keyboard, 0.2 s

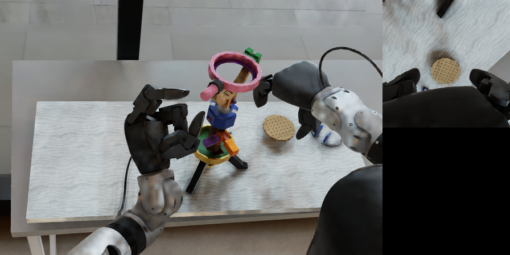R 249 662 564, -5 100 -4, -72 -1 70, 77, tips -27 52 126, -25 140 118, -53 60 56. L 71 508 444, 66 -72 19, -66 -45 60, 28, tips 2 64 128, 2 99 131, 42 40 58. Camera 780, 11 78 62, 99 -14 0

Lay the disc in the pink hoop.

R> f8 l1 z6 L> z6
